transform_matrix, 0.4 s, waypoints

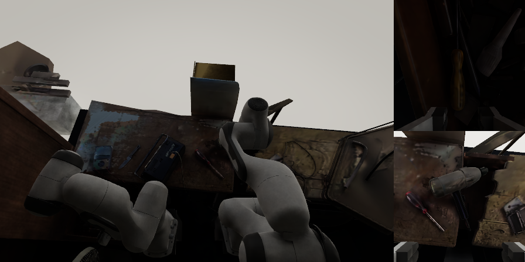R 326 -206 312, 0 -1 -100, -2 -100 1, 78. L -17 445 -72, -25 -2 -97, 92 -32 -23, 29. Camera -110 12 1247, 45 -1 -89, -1 -100 0
right matrix: 1.000 -0.016 -0.001 0.326 -0.016 -1.000 -0.005 -0.206 -0.001 0.005 -1.000 0.312; gripper: 0.078
left matrix: 0.308 0.917 -0.253 -0.017 0.946 -0.322 -0.018 0.445 -0.098 -0.234 -0.967 -0.072; gripper: 0.029

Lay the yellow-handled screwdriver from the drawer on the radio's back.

left matrix: 0.306 0.905 -0.294 -0.028 0.946 -0.324 -0.014 0.449 -0.108 -0.274 -0.956 -0.106
